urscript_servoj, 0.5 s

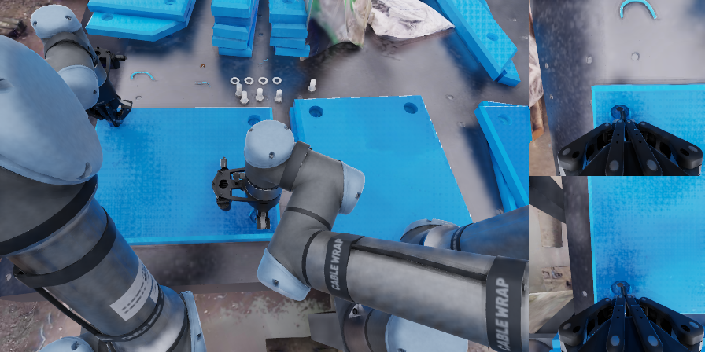R joints -31 -87 -138 -47 92 -28, 283 -45 47, -5 0 -100, 100 -5 -5, 0. L joints -73 -113 -106 -52 91 20, 576 323 37, -4 1 -100, -5 -100 -1, 0. Camera 61 6 753, 41 -9 -91, -10 -99 5
servoj([-0.5418, -1.5110, -2.4092, -0.8174, 1.6135, -0.4929]) # right
rq_move(254) # right
servoj([-1.2739, -1.9759, -1.8525, -0.9135, 1.5945, 0.3419]) # left
rq_move(255) # left

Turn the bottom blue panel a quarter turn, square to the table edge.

servoj([-0.5951, -1.4369, -2.4531, -0.8472, 1.6102, -0.5462]) # right
rq_move(255) # right
servoj([-1.3308, -1.9646, -1.8519, -0.9293, 1.5881, 0.2880]) # left
rq_move(254) # left
